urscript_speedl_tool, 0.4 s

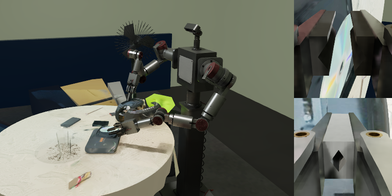R -142 715 1934, -25 92 -29, -77 -1 64, 0. L -235 787 1528, -86 38 33, -36 -92 14, 12. Camera 870, 0 34 94, 100 0 0

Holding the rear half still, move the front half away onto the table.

speedl(in_tool([0.000, 0.000, 0.000, 0.00, 0.00, 0.00]), a=5) # right
rq_move(255) # right
speedl(in_tool([-0.026, 0.056, -0.123, 0.27, -0.10, 0.12]), a=5) # left
rq_move(92) # left
